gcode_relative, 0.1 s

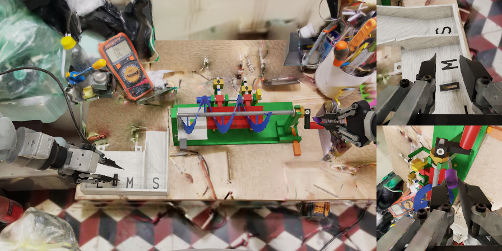R 443 -246 181, 46 47 -76, -79 -17 -58, 12. L 345 221 85, 1 -66 -75, -97 17 -16, 26. Camera 103 46 844, 44 1 -90, 1 -100 -1

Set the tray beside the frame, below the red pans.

T1 G91 G1 X2.5 Y1.2 Z-0.3 A1.4 B1.1 C-1.0 S0.0
T2 G91 G1 X-3.2 Y1.5 Z-2.3 A0.0 B1.6 C1.3 S24.7
